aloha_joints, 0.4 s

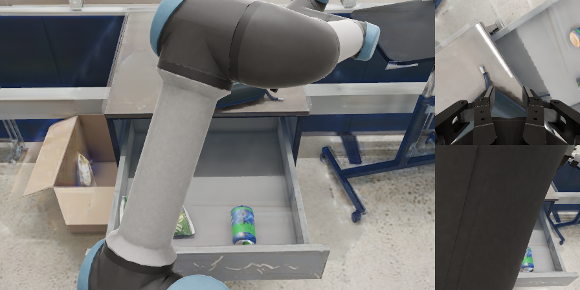R joints -212 -51 75 -113 -78 90, 714 -223 108, 12 18 -98, -85 52 0, 40. Camera -283 -12 829, 72 -3 -69, -4 -100 0
[-3.698, -0.897, 1.307, -1.980, -1.354, 1.567, 0.47]

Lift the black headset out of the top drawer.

[-3.710, -1.192, 1.859, -2.351, -1.361, 2.027, 0.47]
